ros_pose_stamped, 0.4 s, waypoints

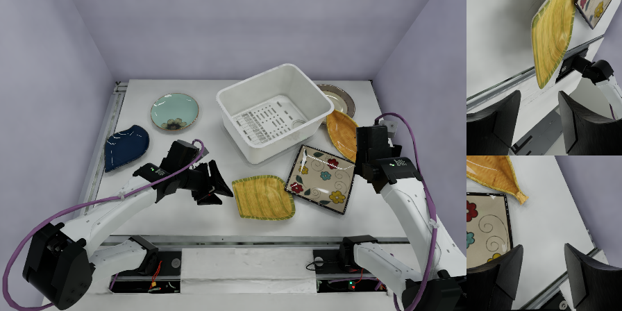R 233 -387 175, 50 -60 -62, -46 -80 39, 51. L 170 71 124, 14 -70 -70, 15 -68 71, 48. Camera -115 46 863, 50 -1 -87, -1 -100 0
right_pose: {position: {x: 0.2335, y: -0.3867, z: 0.1749}, orientation: {x: 0.888, y: -0.154, z: 0.332, w: 0.279}}
right_gripper: {position: 0.0506}
left_pose: {position: {x: 0.1696, y: 0.0713, z: 0.1240}, orientation: {x: 0.917, y: 0.096, z: 0.035, w: 0.386}}
left_gripper: {position: 0.0477}

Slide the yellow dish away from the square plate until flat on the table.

right_pose: {position: {x: 0.2335, y: -0.3865, z: 0.1748}, orientation: {x: 0.888, y: -0.153, z: 0.332, w: 0.278}}
right_gripper: {position: 0.0510}
left_pose: {position: {x: 0.1833, y: 0.0414, z: 0.1001}, orientation: {x: 0.906, y: 0.100, z: 0.059, w: 0.408}}
